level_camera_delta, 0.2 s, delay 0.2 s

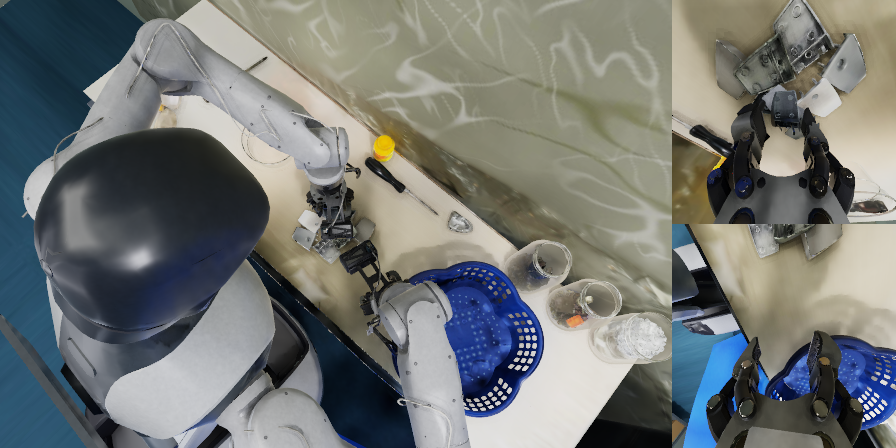R 89 1031 158, -17 94 29, 86 0 51, 67. L -9 1101 359, 9 97 -20, -99 8 -7, 45. Camera 1137, 0 96 28, 100 0 0

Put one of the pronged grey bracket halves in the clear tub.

R500500500500500500499 L499501499500500500499
